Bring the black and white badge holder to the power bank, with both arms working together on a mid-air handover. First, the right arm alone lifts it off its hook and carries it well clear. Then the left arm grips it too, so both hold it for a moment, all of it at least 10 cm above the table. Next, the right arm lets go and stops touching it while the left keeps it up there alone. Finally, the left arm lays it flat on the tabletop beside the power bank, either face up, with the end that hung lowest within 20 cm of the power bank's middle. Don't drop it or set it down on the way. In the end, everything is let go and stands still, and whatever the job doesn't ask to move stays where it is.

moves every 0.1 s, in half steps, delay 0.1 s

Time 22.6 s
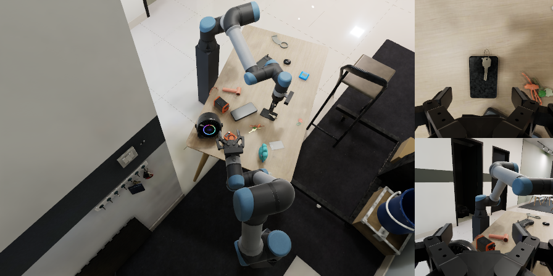C563 R526811419490501600600500510085 L604865490500600501450501413085

L500484497
L500484497
L500490497
L499494498
hold
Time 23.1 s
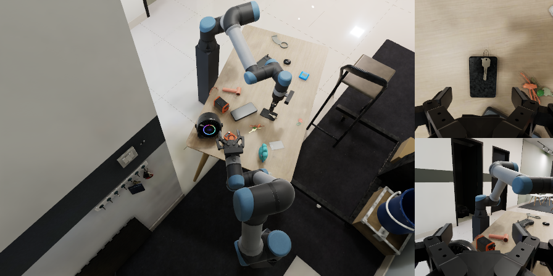C563 R526811419490501600600500510085 L604864490500600501450501413085

hold
hold
hold
hold
hold
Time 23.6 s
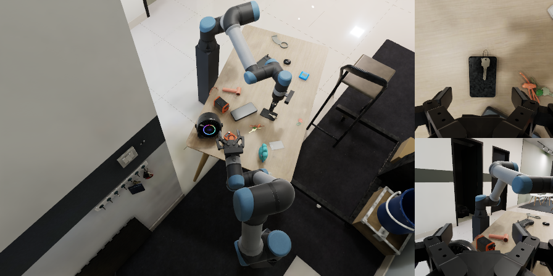C563 R526811419490501600600500510085 L604863490500600501450501413085

hold
hold
hold
hold
hold
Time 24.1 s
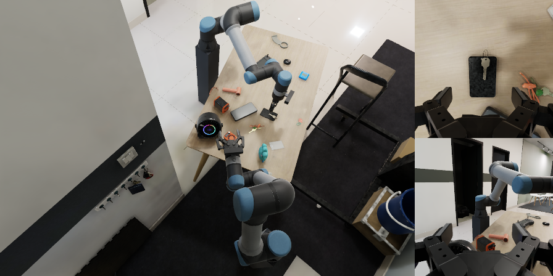C563 R526811419490501600600500510085 L604863490500600501450501413085

hold
hold
hold
hold
hold
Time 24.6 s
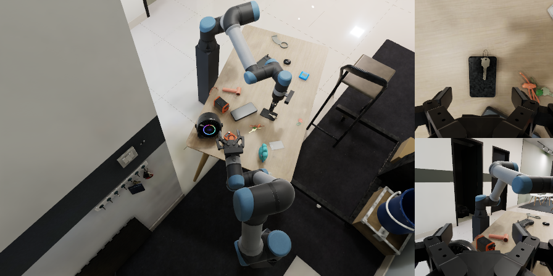C563 R526811419490501600600500510085 L604863490500600501450501413085

done
